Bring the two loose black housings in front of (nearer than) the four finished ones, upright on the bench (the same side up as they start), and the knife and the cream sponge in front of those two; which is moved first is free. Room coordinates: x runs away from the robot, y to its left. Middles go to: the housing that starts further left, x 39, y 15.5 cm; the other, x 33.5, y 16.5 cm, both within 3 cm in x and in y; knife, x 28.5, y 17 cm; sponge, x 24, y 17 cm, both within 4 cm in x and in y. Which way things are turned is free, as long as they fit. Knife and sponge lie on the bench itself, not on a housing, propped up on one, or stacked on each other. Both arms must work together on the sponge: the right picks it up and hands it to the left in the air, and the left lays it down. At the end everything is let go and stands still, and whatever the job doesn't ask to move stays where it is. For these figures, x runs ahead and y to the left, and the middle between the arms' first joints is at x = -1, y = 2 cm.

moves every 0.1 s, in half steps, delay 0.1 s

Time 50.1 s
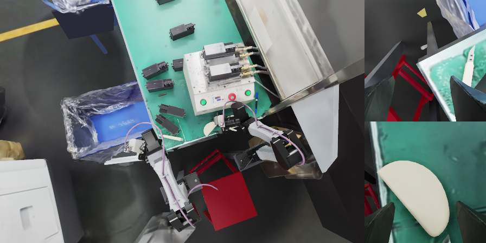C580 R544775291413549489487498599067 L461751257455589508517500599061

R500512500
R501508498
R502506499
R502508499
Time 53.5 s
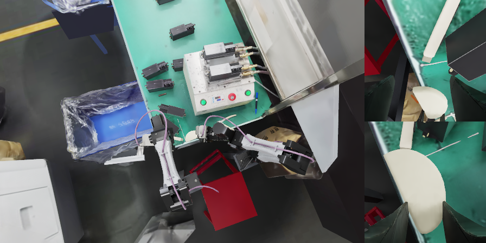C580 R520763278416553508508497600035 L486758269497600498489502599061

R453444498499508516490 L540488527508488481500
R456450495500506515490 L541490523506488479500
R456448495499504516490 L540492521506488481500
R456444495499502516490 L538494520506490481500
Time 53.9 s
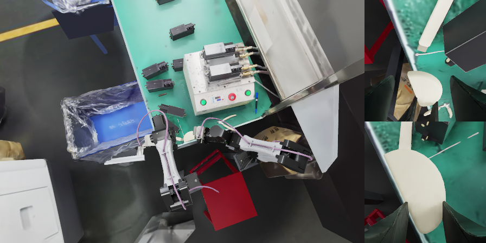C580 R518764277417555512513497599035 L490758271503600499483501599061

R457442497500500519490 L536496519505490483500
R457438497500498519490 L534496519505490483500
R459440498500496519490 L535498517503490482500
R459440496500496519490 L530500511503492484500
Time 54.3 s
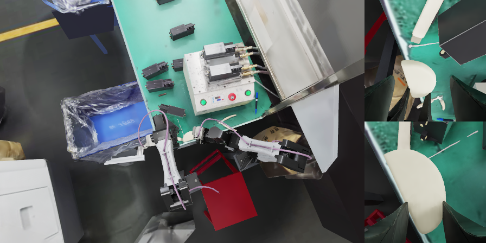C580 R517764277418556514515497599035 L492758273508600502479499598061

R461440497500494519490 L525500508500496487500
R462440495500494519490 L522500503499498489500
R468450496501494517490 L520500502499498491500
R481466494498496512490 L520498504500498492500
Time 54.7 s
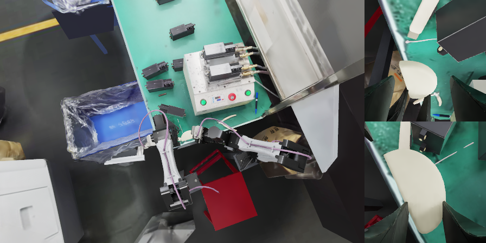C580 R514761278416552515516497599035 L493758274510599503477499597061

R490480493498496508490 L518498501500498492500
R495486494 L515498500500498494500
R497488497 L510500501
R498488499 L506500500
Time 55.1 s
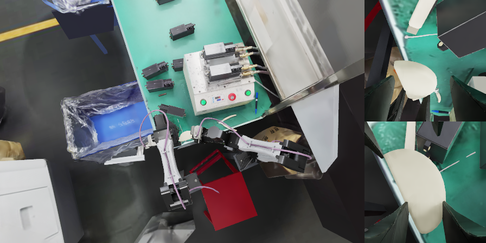C580 R513758277414550513514499599035 L495757274513599504476499597061

R498494501
hold
hold
hold
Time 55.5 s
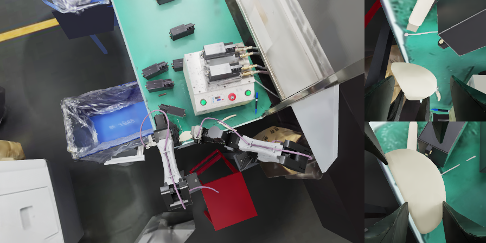C580 R512757277413549513514499599035 L496757275514599504476500597061

hold
L509502499504496501500
L520504498510492503500
L525502499511490504500
L525494506511488504500
L520492510510490503500
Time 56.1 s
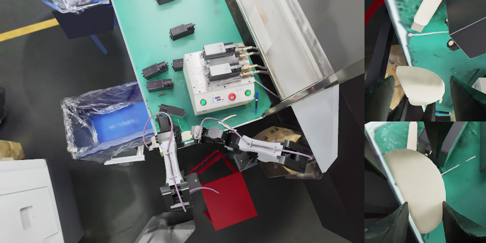C580 R512757277413548513514499599035 L499760273513599505474499597061

L517496512505492504500
L510494509505494504500
L505494510506496502500
L499494510505496504493
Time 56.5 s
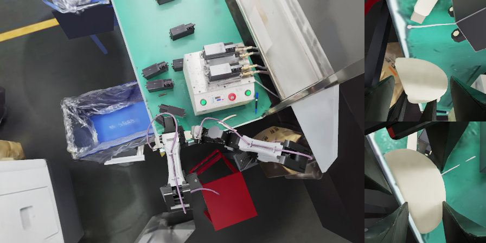C580 R512757277413548513514499599035 L503761274513599505471499596061

L498492508505498504493
L496492507505498504486
L494492506505500504486
L494492506505500504486
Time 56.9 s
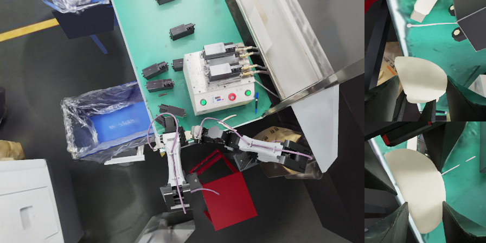C580 R512757277413548513514499599035 L504761274513599506470499595048

L494492505505500504486
L494492505503500503486
L495494503504500501486
L494494505504500501493
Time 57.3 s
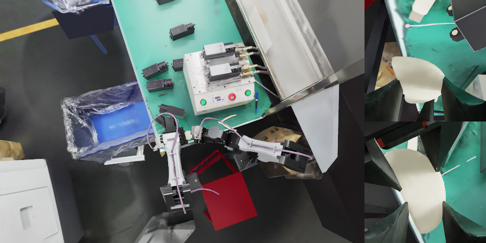C580 R512757277413548512514499599035 L503761274513599506470498595041

L495494503504500501493
R502502501501500498528 L497494503504502501493
R502502499501500498528 L499496504
R502504499501500498519
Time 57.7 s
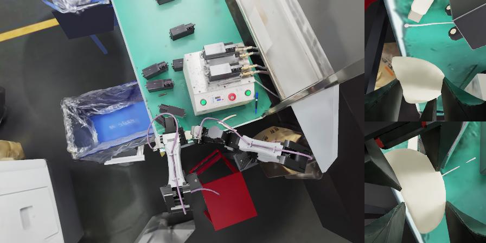C580 R512757277413548512513499599052 L503760275512599507470497595041

R502504499
R502504499
R502504499
R521500498501502498526 L488498498500498500490
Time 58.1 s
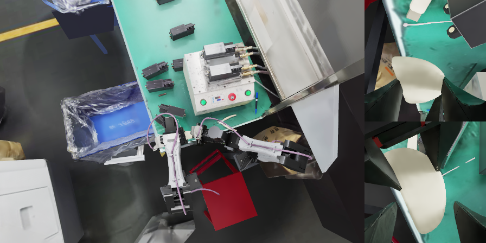C580 R512757277413548513514499599062 L503760275512599508471496596041

R540498500501502498526 L476494497502496501490
R553476497501502502515 L459496490502500501490
R562466494 L451498481502506501490
R573462495501502502500 L444508470496516499490
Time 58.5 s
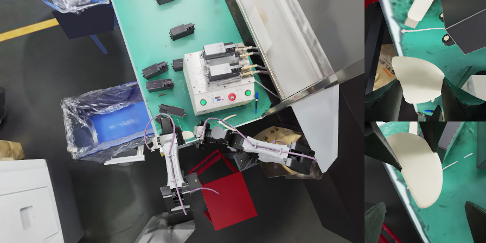C580 R516753276413548514515498599087 L499760275512599509470495595041

R576460492503500505500 L445520462492524498490
R562474490 L459522464492526498490
R550496486501494498500 L464542460490532497490
R543518484497492491500 L468554455489534495490
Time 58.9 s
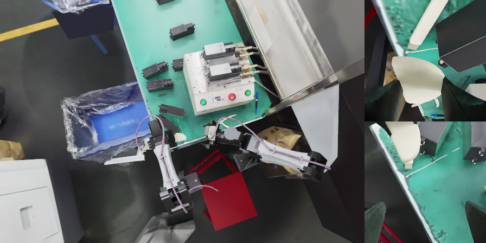C580 R526744276412544516517497599087 L489761272511599509477493597041

R536526484497494491500 L471560451487532494490
R524520489497494495500 L485560462491530495490
R517520491497496497500 L494554471493526496490
R514524494497496495500 L500550473491522495490
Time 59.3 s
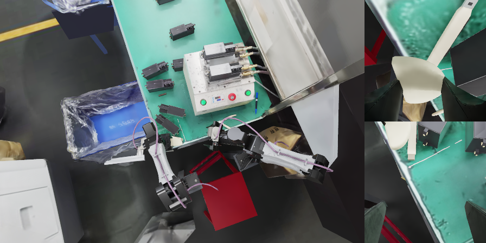C580 R530743274413547514515498599087 L484768267512599505491496600041

R514524494497496495500 L501546475491516495490
R514524494 L501538477492512498490
R512522495 L501534482492506498490
R510518495 L501532484490502497490
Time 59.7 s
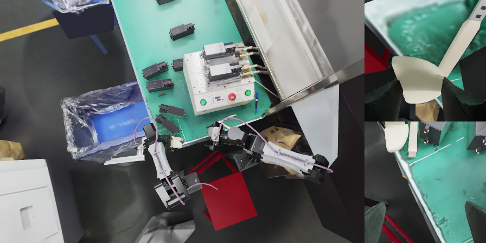C580 R531745274413548513514498599087 L484773266513599504500496600041

R505510497 L501534484490500497490
R504506499 L501534484490500497490
L501532484492500498490
L501526484492500498490
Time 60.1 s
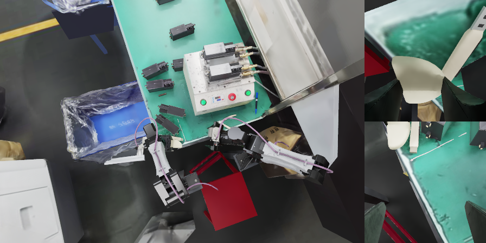C580 R532746273413549512513499599087 L484776266513599504501496600041

L501520484490498497490
L501516484490498497490
L500514485492498498490
L500514485492498498490
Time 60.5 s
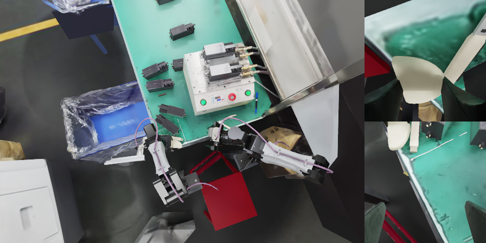C580 R532746273413549512513499599087 L484777265513599503502497600041

L500514485492498498490
L502512486492498498490
L501508490
L502504494
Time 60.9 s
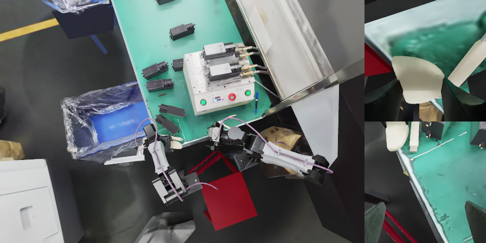C580 R532746273413549512513499599087 L484779264514599501501499600041

hold
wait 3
L506500502500502500490
L513498506
L511498504500504500514
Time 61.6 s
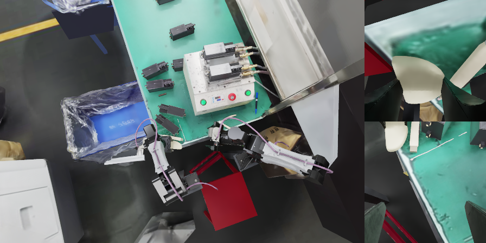C580 R532746273413549512513499599087 L484779264514599500501500600040

L509498505502502501513
L507498504502502501510
L508498502
L505498504
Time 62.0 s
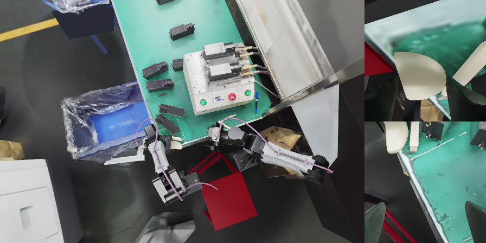C580 R532746273413549512513499599087 L484779264514599500502500600052

L505498504
L497474516508500502500
L491452529513500506500
L485430527514498509500
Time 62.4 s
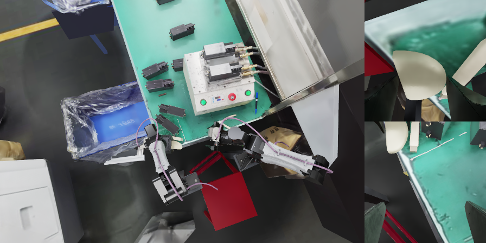C580 R532746273413549512513499599087 L485779263514599499502501600052

L481412528517498512500
L475394520516498522522
L472384510514498529522
L480382519512498537513
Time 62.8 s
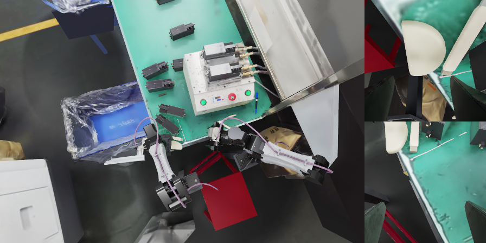C580 R532746273413549512513499599087 L485767262511599501503499600067

L491386531509496540500
L491416522504494535500
L486440510499490529500
L482462505502488521500
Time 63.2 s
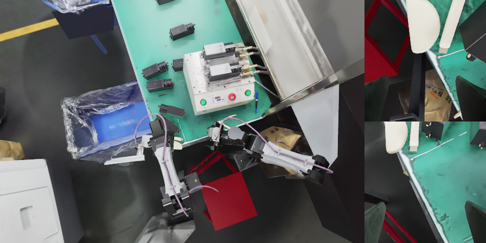C580 R532746273413549512513499599087 L486753263496600499505501600074

L482472511506492514500
L485474514510494509500
L487474515510496507500
L489474515510498507500
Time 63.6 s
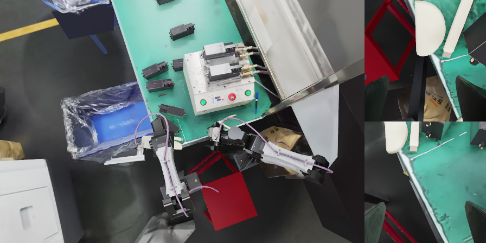C580 R532746273413549512513499599087 L485752262491600496502504600074

L489474515511498505500
L492478512509498505500
L496488507
L498496501
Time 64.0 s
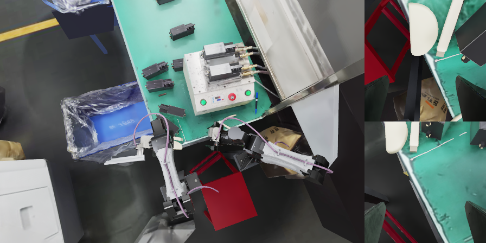C580 R532746273413549512513499599087 L484750264488599501501499600074

hold
hold
hold
hold
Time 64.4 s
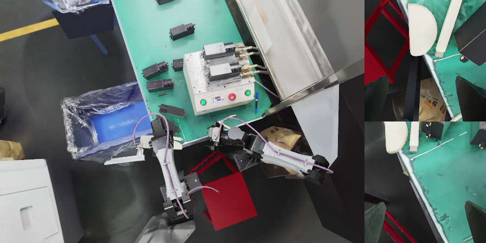C580 R532746273413549512513499599087 L483749264488599501501499600074

hold
hold
hold
hold
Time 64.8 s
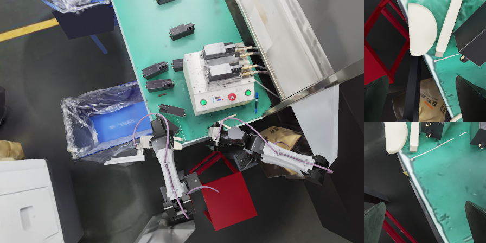C580 R532746273413549512513499599087 L483749264488599501501499600074

hold
hold
hold
hold
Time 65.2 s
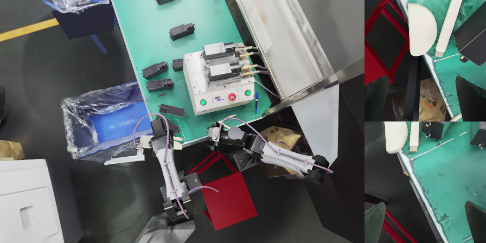C580 R532746273413549512513499599087 L483749264488599501501499600074

done
